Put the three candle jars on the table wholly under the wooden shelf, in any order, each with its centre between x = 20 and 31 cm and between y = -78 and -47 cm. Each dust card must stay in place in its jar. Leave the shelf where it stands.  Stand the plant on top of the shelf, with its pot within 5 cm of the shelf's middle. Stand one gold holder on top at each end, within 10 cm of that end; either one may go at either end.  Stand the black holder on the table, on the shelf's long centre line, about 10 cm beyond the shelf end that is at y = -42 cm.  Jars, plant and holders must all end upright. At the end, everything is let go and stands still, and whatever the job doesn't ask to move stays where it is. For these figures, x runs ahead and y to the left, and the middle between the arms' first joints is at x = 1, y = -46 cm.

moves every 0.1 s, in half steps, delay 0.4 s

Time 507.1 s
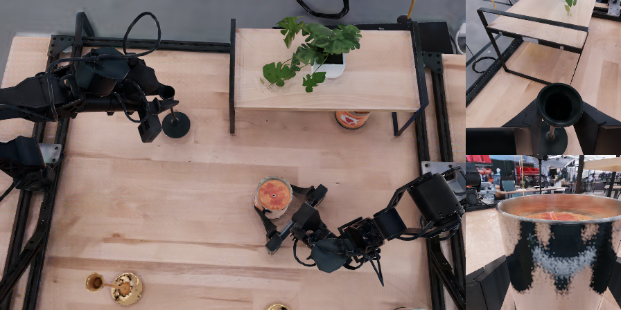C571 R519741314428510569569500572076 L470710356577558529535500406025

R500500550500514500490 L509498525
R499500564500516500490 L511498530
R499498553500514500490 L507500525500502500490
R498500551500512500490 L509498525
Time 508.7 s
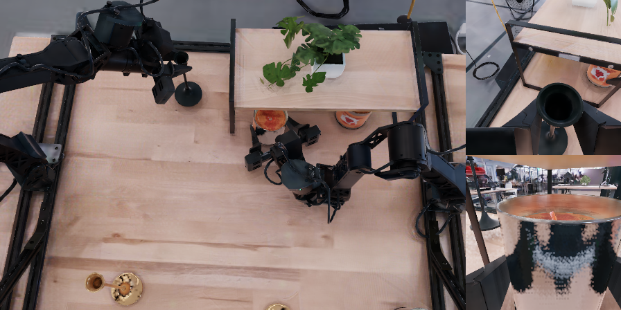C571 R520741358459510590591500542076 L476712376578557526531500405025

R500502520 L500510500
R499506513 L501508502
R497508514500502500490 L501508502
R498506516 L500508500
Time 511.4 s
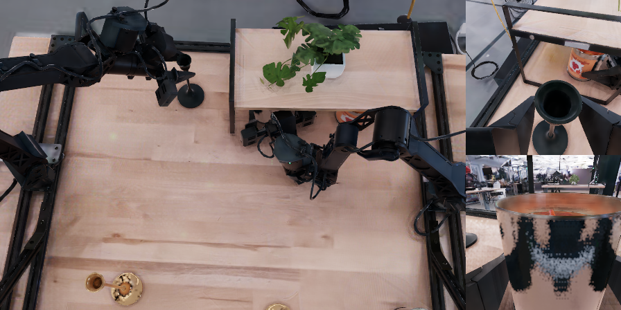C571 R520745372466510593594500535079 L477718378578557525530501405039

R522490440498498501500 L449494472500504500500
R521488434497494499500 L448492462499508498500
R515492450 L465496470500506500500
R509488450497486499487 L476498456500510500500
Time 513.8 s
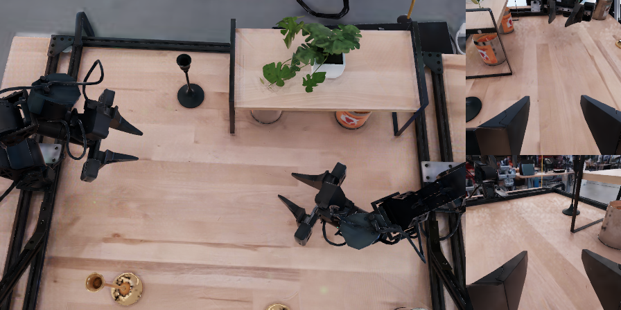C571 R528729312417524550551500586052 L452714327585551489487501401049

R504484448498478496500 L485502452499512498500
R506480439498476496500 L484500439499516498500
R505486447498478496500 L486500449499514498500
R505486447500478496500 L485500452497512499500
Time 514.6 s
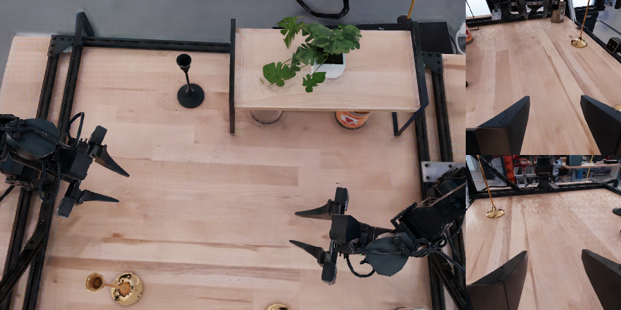C571 R530724290407531520521501598052 L446713306583547471467501406049

R505482447498478496500 L486498449498514496500
R505484447500478496500 L487498451497512497500
R506482439500476496500 L484496439497516497500
R505484447500478496500 L485498450497512499500
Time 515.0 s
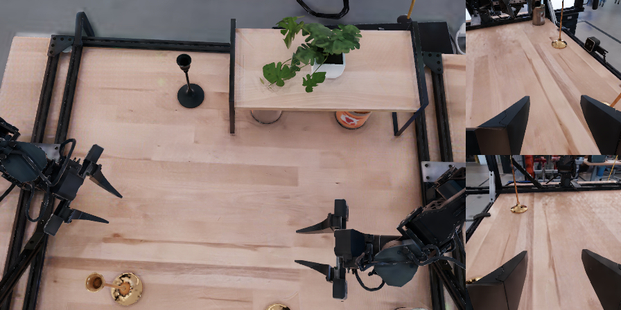C571 R531721279406534505506501600052 L443713295581546463457501409049

R506488454501480497500 L488498457499510498500
R506486454501482497500 L487498455499512498500
R507486451500480496500 L489498455499512498500
R503490466501486497500 L493496468497508499500
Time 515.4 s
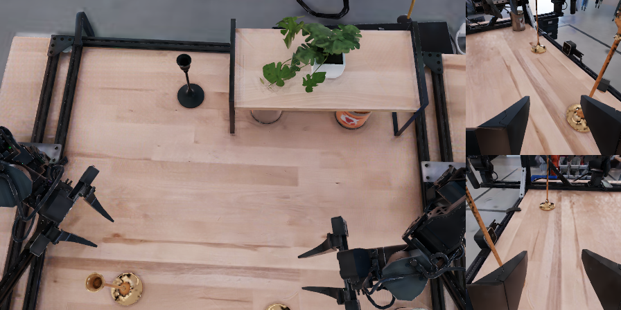C571 R533717267408537489489501599052 L440712284577543454449500414049

R501494473501490497500 L493496475497506499500
R503494477502490499500 L494500476499506498500
R502494480501490497500 L496500480
R502496484501492497500 L495498485499504498500
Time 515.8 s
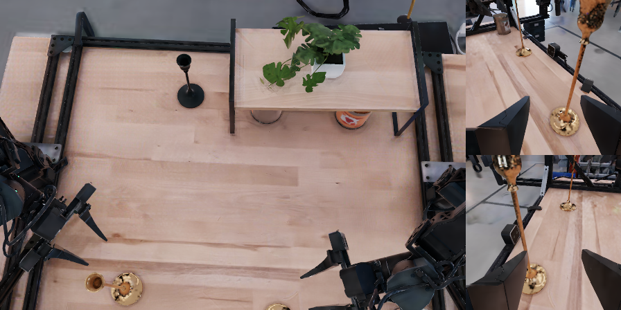C571 R534715258411540478476502597052 L437712276574542448442500418049

R501496487 L497500488
R501498488500496500500 L497500488
R501498488 L495500489500502500500
R500498491502496499500 L496500491500504500500
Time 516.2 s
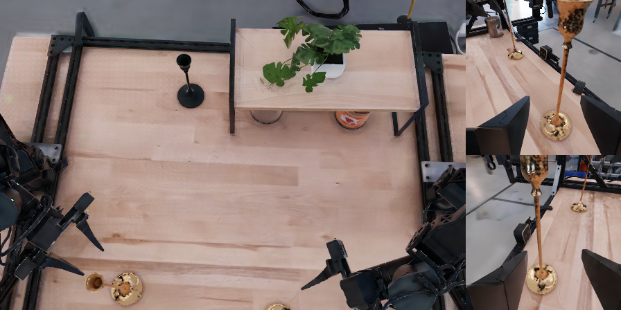C571 R534714253413541472470501595052 L436712272572541445439500421049

R500496489502494499500 L499502492
R499498494 L499500492
L498500495
hold
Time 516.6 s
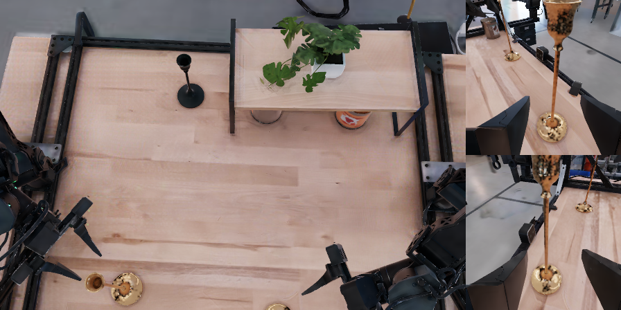C571 R535713251414542470467501594052 L435712269572541444438500421049

hold
hold
hold
hold
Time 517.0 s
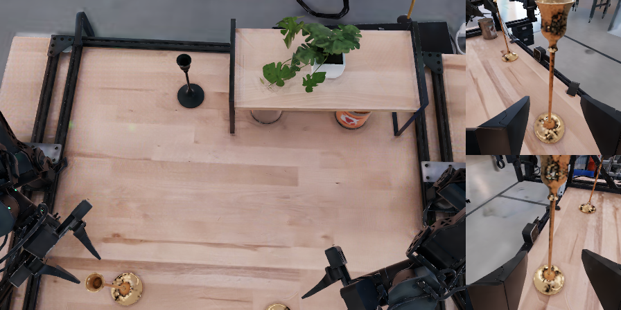C571 R535713250415542468465501594052 L435712268571541443437500422050

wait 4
R483500492 L515504489
R467502484 L530506478
R453504481498500501484 L539504470498502501486
R447504479498500501484 L542504466499502498486
R451504482500500500477 L541504469499500498477
R458504484500498500485 L533504470500500500485
R476502491500498500491 L521500482498500501492
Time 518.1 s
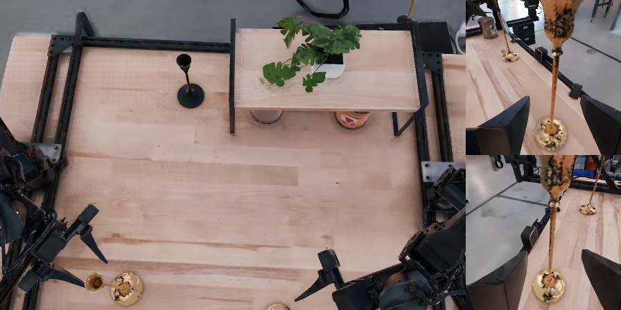C571 R530713248415542469466501594049 L439713266571542444438500422047

R491500495501500502476 L508498492500502500477
R499500498500500500477 L502500499500500500477
R500500500500500500489 L500500500500500500489
hold
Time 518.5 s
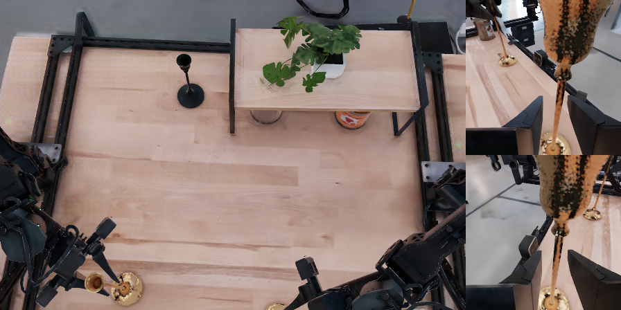C571 R521714245415542468465501594024 L446715260571542444438500422023

hold
hold
R500488500 L500486500
R500476500 L498474501
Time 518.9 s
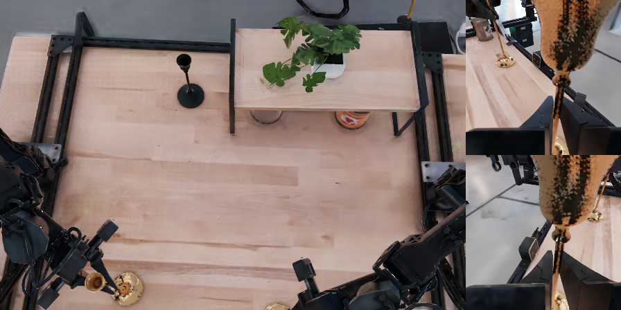C571 R521715245415542468465501594005 L447715259571542443437500422005

R500460500 L500460500
R500454500 L500454500
R500468500 L500470500
R500486500 L500488500
hold
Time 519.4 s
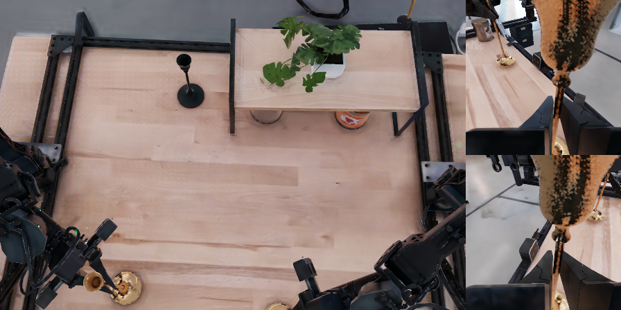C571 R521712245415542468465501594006 L446712259570543443437500422005

hold
L499496498
hold
hold
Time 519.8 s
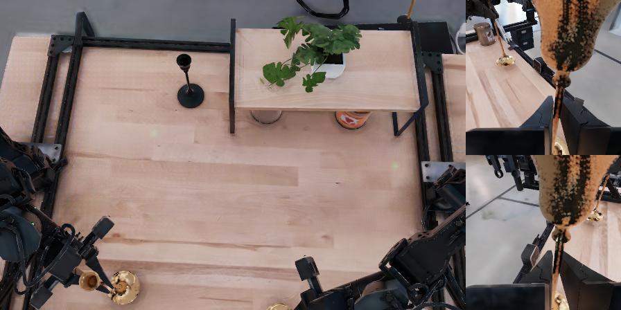C571 R521707245415542468465501594006 L446707259570542443437500422005

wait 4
R507498516500504500496 L510490518500498500496
R513492534500510500496 L517480534500494500496
R521492548500514500496 L523472549500492500496
R524492555500514500496 L524468555502492499496
R522492549500512500496 L524472555502492499496
R522490549501514497496 L523470553500494500496
R525488552501516497496 L525468557500492500496
R524490550499514498496 L523470553499492498496
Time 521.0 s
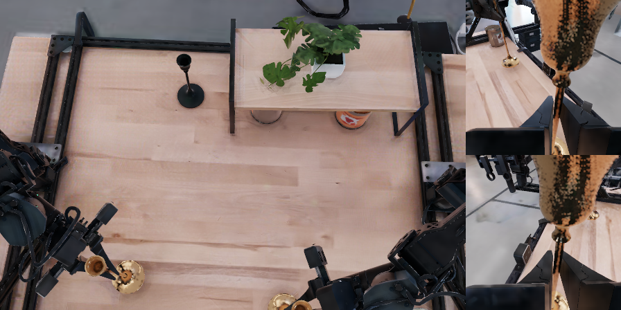C571 R524705251413541473471501596006 L450703267573542446441500419005

R523488549500514500496 L522472551502492499496
R525486552500514500496 L525470557502492499496
R522488549500514500496 L522468551500494500496
R522490551501514497496 L523470553500492500496
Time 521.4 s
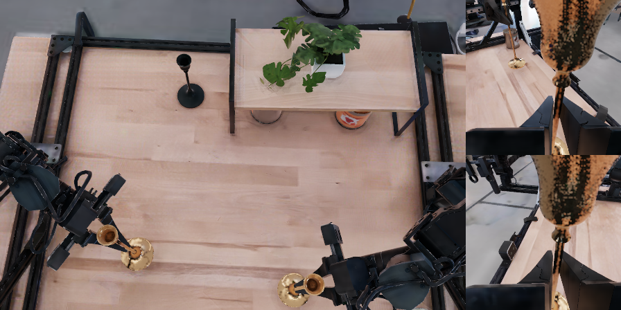C571 R528702261411542482481501598006 L455697278576542450445500416005

R526486554501514497496 L526468554500492500496
R523486549500512500496 L524472550500492500496
R522486551500514500496 L524472550502492499496
R526484554500516500496 L524470555502492499496
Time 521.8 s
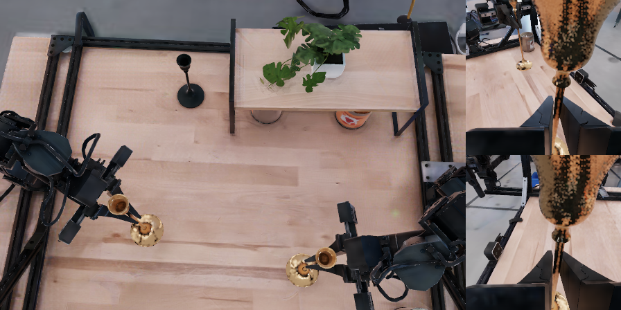C571 R533699271410542490490501599006 L460691288579542455450500413005

R524484550499516498496 L522472551500492500496
R524482550500516500496 L524472550500492500496
R527478556500516500496 L527472556501492502496
R524482550500514500496 L522472551500492500496
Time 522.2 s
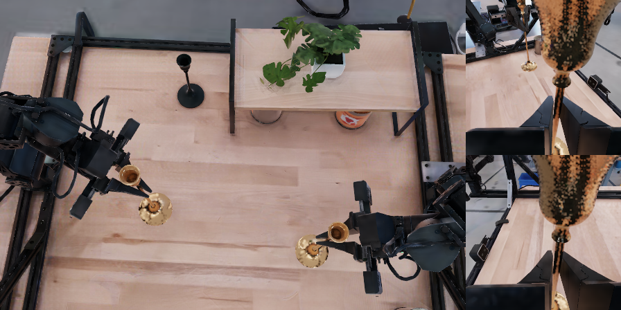C571 R538695281409542499499501600006 L466685299581542460456500410005

R525480552499516498496 L522474549502492499496
R529478557499518498496 L526472554500492500496
R524480550500516500496 L523476549500494500496
R524482550502514499496 L525476546500494500496
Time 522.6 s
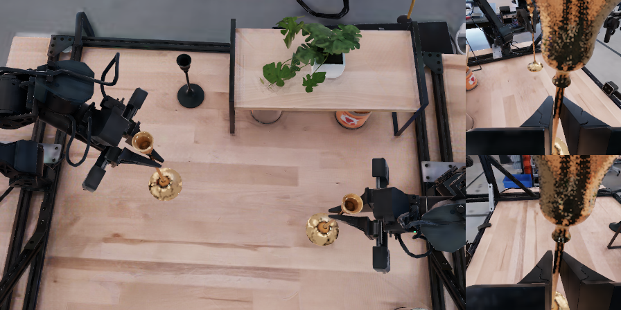C571 R543691292410542509510501599006 L471679310584542465461500408005

R527478558502516499496 L527476552500492500496
R524480550500514500496 L523480547500492500496
R525482548500514500496 L524480544502492499496
R527480556500518500496 L527478552500492500496
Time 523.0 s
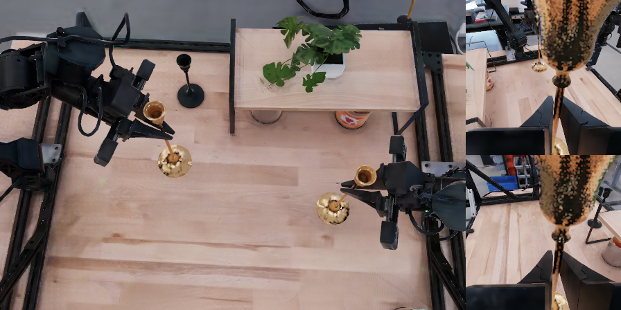C571 R548687302411542519521501598006 L476674320585542469466500406005

R523484547500514500496 L523482542500494500496
R523486549502514499496 L524484544500492500496
R527482556501516497496 L529482551500490500496
R523484547501514497496 L523484542500492500496
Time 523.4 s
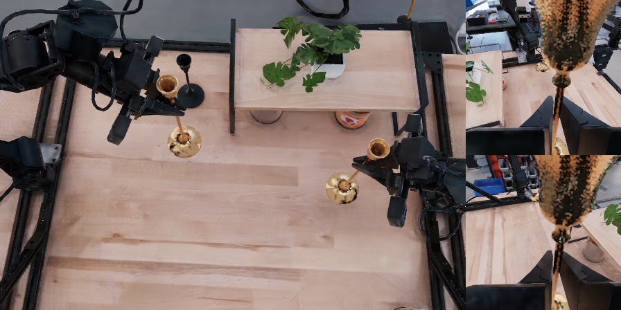C571 R553683313414542528532501595006 L481669330587542474471501404005

R522486545500512500496 L525486542500494500496
R525484557500514500496 L531484550500492500496
R520486546500512500496 L525486542500492500496
R521486543502510499496 L527488541500492500496
